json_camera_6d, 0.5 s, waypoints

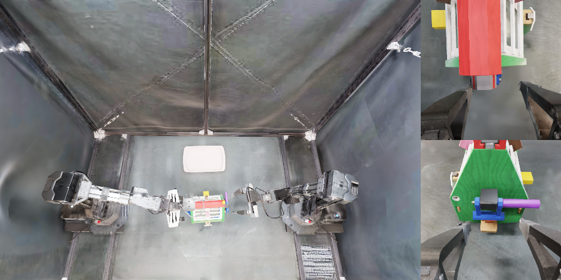R 105 300 1152, -91 27 31, -12 -90 43, 61. L -117 321 1109, 42 37 83, 9 89 -44, 60. Camera 1243, 3 -44 -90
{"right": {"position": [0.105, 0.300, 1.152], "rotation": [-0.395, -0.352, -0.849, -0.118, -0.897, 0.427], "gripper": 0.061}, "left": {"position": [-0.117, 0.321, 1.109], "rotation": [0.904, -0.263, -0.338, 0.095, 0.892, -0.442], "gripper": 0.060}}

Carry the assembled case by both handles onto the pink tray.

{"right": {"position": [0.104, 0.300, 1.152], "rotation": [-0.395, -0.353, -0.848, -0.118, -0.896, 0.428], "gripper": 0.062}, "left": {"position": [-0.117, 0.315, 1.124], "rotation": [0.910, -0.268, -0.316, 0.114, 0.895, -0.431], "gripper": 0.061}}
